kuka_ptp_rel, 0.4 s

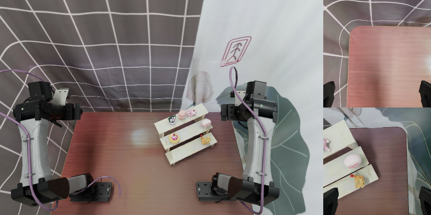R joints -14 74 90 -79 -6 -10, 271 -353 316, 46 1 -89, -2 -100 -2, 86. L joints 14 74 91 -77 5 11, 279 363 325, 50 3 -87, 3 -100 -1, 90. Camera -122 -48 994, 53 1 -85, 0 -100 -1

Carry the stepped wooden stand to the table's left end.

R: PTP_REL {A1 0.09, A2 1.96, A3 -2.20, A4 3.68, A5 -2.63, A6 -12.10}
R: GRIP(81.1)
L: PTP_REL {A1 -9.64, A2 -3.25, A3 -6.50, A4 3.51, A5 -1.94, A6 -1.61}
